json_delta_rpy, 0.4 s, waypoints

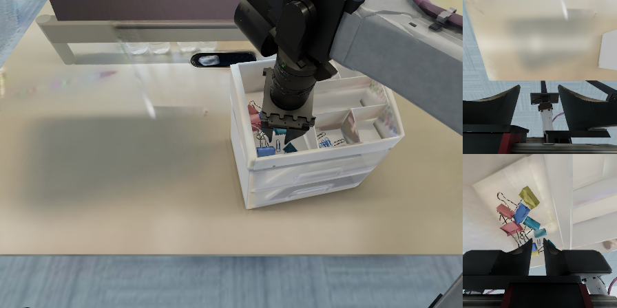R 323 -94 172, 28 -6 -96, -17 -99 1, 24. L 269 352 312, 47 -1 -88, -1 -100 1, 87. Camera 53 -4 550, 52 -1 -85, -1 -100 0

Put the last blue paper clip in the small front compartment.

{"right": {"position": {"x": 0.5, "y": 0.7, "z": -5.6}, "rotation": {"roll": -0.8, "pitch": 0.7, "yaw": -0.2}, "grip": 0.00}, "left": {"position": {"x": 0.1, "y": 0.0, "z": 0.2}, "rotation": {"roll": 0.0, "pitch": -0.1, "yaw": 0.0}}}
